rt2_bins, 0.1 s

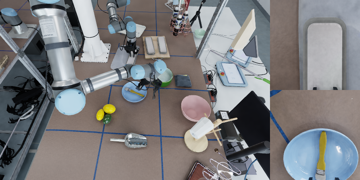R 427 -480 120, -38 18 -90, -43 -90 0, 40. L 350 -50 25, 0 0 -100, -98 19 0, 30. Camera 431 -1119 1007, -3 56 -83, 100 5 0

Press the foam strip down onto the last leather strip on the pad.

0 128 128 128 128 128 128 138 129 129 125 128 128 128 167
